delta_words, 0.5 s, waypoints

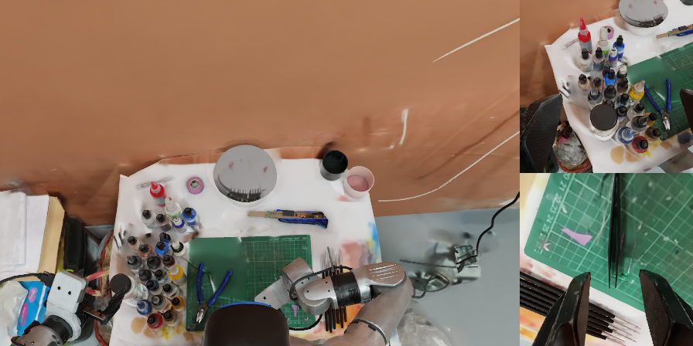R 78 1065 159, 0 100 -2, -54 1 84, 33. L -284 843 141, 33 59 74, 92 -3 -38, 82. Camera 1121, 0 92 39, 100 0 0

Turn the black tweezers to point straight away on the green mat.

R left 1 down 12 tipaway 0 close 1
